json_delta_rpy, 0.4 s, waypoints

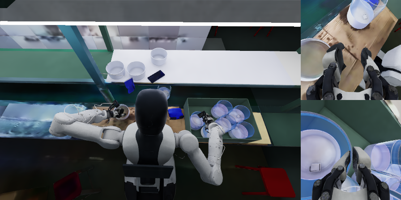R 303 -513 207, 82 4 -57, 39 -76 51, 4. L 284 253 256, 37 -74 -56, -75 -59 29, 33. Camera -184 -25 1356, 49 3 -87, 3 -100 -1

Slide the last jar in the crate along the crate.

{"right": {"position": {"x": -14.2, "y": 5.5, "z": -2.0}, "rotation": {"roll": -0.1, "pitch": 0.0, "yaw": 0.0}, "grip": 0.00}, "left": {"position": {"x": 0.0, "y": -0.7, "z": -0.6}, "rotation": {"roll": -0.2, "pitch": 0.6, "yaw": -0.7}, "grip": 0.29}}
